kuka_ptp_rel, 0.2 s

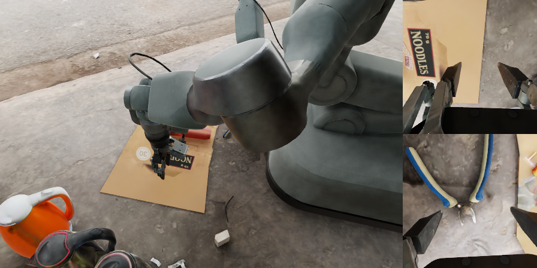R joints -2 58 -103 107 79 -40 35, 185 -123 63, 4 0 -100, 97 -26 4, 99. L joints -10 -25 78 -97 45 -40 47, 380 342 198, -1 0 -100, -6 100 0, 56. Camera 149 762 869, 17 -66 -73, -97 -24 -1

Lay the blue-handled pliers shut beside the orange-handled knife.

R: PTP_REL {A1 1.74, A2 2.74, A3 -2.63, A4 -0.11, A5 0.95, A6 1.11, A7 -0.92}
R: GRIP(99.9)
L: GRIP(56.6)
